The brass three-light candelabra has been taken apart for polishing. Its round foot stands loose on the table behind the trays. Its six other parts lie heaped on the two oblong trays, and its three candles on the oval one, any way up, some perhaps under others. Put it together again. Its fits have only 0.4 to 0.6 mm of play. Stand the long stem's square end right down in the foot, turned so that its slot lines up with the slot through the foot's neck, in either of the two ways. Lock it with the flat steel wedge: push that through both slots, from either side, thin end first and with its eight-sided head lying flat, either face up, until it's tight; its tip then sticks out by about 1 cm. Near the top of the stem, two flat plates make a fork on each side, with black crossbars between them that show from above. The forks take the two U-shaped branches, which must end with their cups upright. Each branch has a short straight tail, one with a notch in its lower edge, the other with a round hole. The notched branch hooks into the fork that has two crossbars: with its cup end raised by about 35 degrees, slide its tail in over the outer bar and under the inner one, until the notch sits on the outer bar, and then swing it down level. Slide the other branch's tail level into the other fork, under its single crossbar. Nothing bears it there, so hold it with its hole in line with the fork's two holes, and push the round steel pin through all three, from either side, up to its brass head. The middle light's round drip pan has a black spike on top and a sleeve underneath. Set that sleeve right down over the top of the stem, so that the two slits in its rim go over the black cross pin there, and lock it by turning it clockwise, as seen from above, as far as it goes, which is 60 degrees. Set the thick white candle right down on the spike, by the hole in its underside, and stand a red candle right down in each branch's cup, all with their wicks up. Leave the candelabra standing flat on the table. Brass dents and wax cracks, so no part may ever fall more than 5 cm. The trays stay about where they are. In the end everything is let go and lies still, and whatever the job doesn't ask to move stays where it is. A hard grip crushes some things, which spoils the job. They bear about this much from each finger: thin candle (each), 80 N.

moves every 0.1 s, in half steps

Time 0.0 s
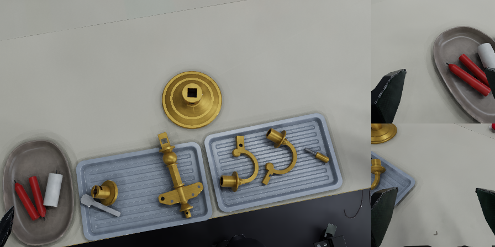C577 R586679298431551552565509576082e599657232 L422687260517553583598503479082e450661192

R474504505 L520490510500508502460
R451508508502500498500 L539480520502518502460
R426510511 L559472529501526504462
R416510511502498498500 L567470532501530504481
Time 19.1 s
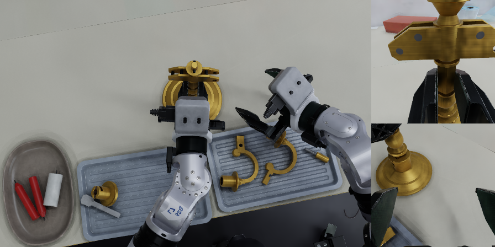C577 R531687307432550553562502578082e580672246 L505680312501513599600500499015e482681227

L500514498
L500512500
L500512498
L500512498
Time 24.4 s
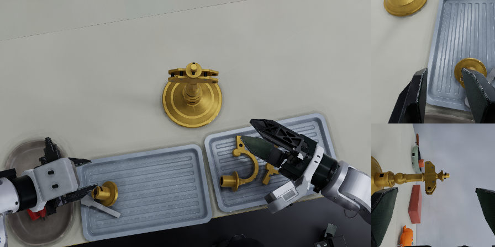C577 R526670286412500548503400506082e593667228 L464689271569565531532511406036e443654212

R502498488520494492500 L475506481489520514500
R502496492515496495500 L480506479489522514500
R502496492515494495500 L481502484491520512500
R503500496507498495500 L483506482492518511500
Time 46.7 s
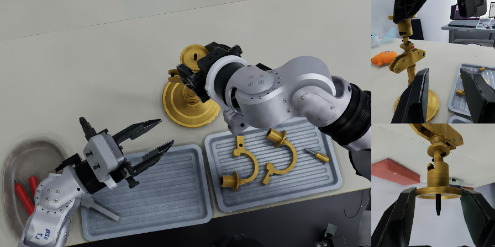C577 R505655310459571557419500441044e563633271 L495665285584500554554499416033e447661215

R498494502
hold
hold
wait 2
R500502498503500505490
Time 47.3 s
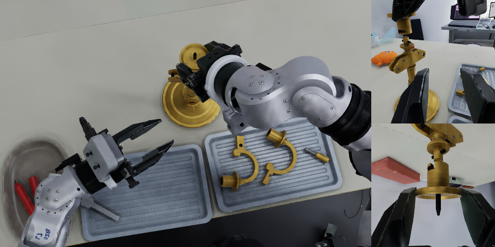C577 R505654310458571557419500441044e563633271 L495665285584500554554499416033e447661215

R503502496506500511490
R507502495512500519490
R507500495516500524490
R505496495518500524490
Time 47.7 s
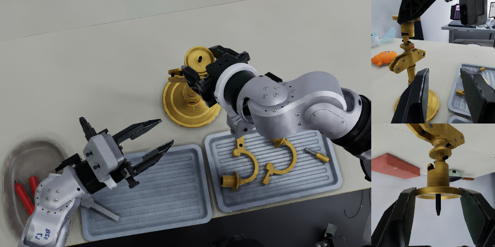C577 R507656309452563561419495442044e568638270 L495665285584500554554499416033e447661215

R501494496516500522490
R500496498512500513490
R498500500507500507490
hold
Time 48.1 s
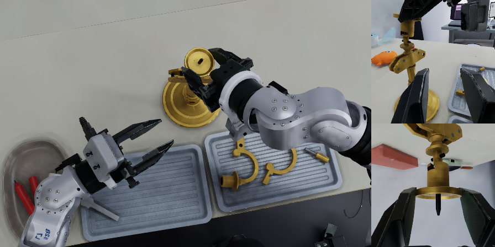C577 R506655309448556565419492442044e571642269 L495665285584500554554499416033e447661215

R502506500
R502506500
R502506500
R500504502
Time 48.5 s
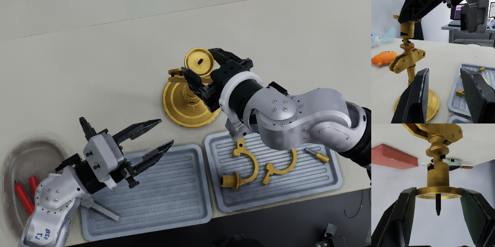C577 R506655309447555565419492442044e571642269 L495665285584500554554499416033e447661215

R500504502
R498504502
R497506504
R495506503
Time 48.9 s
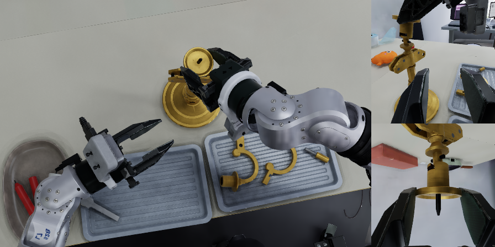C577 R506656309447555565419492442044e571642269 L495665285584500554554499416033e447661215

R495506503
R495506503497500495490
R497504504497500495490
R498506502492500488490
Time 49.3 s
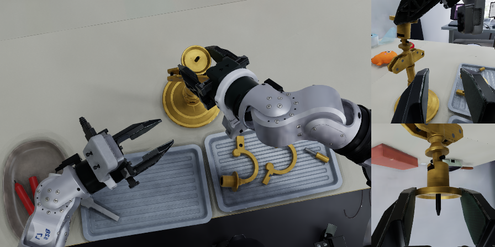C577 R505656310448556564419493442044e569641270 L495665285584500554554499416033e447661215

R498508502488500481490
R498508500483500474490
R500510500479500471490
R502512500484502480490
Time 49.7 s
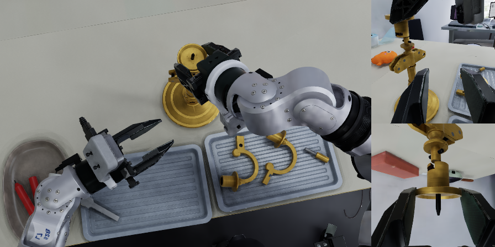C577 R504655310456567560419499441044e564636271 L495665285584500554554499416033e447661215

R504516499490500488490
R506514499495500495490
R503510496
R505510497
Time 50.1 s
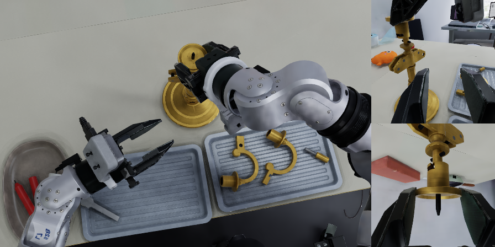C577 R504656311457569559419499442044e563635271 L495665285584500554554499416033e447661215

R505510497
R503510496
R502510498
R502508498
R503500496505502495490
R504490493512502492490
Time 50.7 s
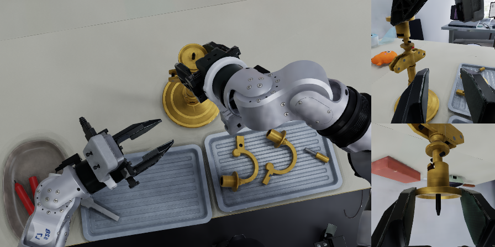C577 R504656311458569559418499442044e563635271 L495665285584500554554499416033e447661215

R500490490523502488490
R497490487529500488490
R494486491532502492490
R493488493521500496490
